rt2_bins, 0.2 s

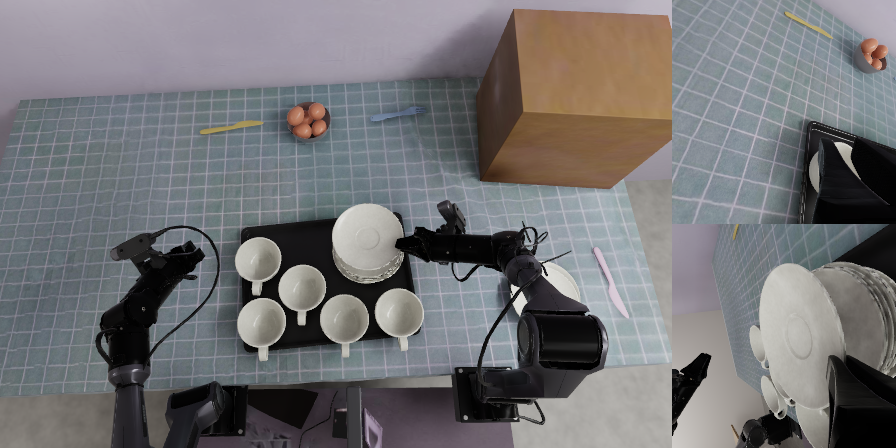R 296 -138 129, 30 79 -54, -19 -51 -84, 3. L 288 309 195, 73 -12 -67, 21 -89 39, 19. Camera -7 5 1033, 37 0 -93, -5 -100 -2

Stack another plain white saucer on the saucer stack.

0 128 127 125 128 128 128 255 128 128 128 128 128 128 204
